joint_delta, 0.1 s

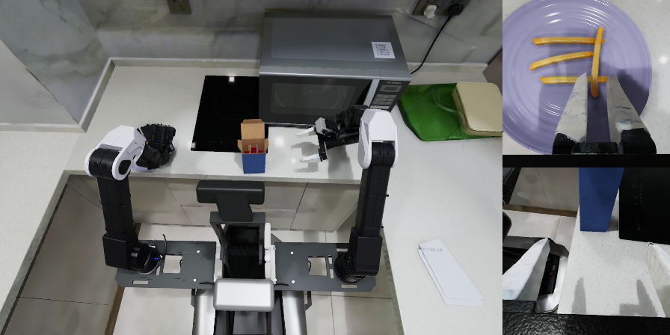R joints -1 137 -94 60 69 -102, 369 -173 128, -6 94 -35, 100 6 0, 97. L joints -10 122 -43 -27 28 -34, 409 360 51, 63 41 -65, 55 -84 0, 20. Camera -147 -36 888, 49 3 -87, 4 -100 -2

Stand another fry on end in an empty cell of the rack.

R500500500500500500501 L502525512461502502501
